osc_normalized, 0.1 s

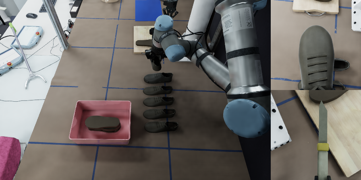R 159 -250 98, 12 23 -97, 89 -46 -1, 17. L 291 368 261, 1 -25 -97, -99 -10 1, 47. Camera 382 1123 1031, 2 -57 -82, -100 -3 -1

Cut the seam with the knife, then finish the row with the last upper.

[0.000, 0.000, 0.000, 0.000, 0.000, 0.000, 0.99, -0.004, 0.074, -0.089, 0.017, 0.008, 0.106, 0.84]
